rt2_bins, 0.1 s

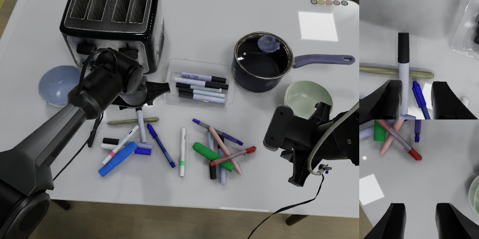R 294 -236 183, 24 5 -97, 90 -38 20, 26. L 429 93 106, 26 -2 -97, 21 -98 8, 25. Camera 111 -14 692, 42 1 -91, 3 -100 0

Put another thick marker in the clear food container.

0 128 128 128 128 128 128 177 128 128 128 128 128 127 183
